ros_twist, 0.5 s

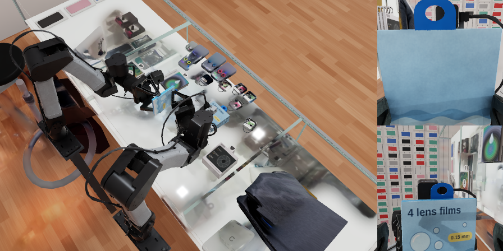R 350 -49 188, 35 92 -18, -2 -18 -98, 98. L 310 10 179, 15 -99 -1, 2 0 100, 91. Camera -52 -538 1099, 35 38 -86, 73 -68 0

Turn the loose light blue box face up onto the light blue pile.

right_twist: {linear: {x: -0.018, y: 0.040, z: -0.008}, angular: {x: 0.06, y: 0.01, z: -0.03}}
right_gripper: {position: 0.098}
left_twist: {linear: {x: -0.001, y: 0.000, z: -0.001}, angular: {x: 0.00, y: 0.01, z: 0.00}}
left_gripper: {position: 0.080}
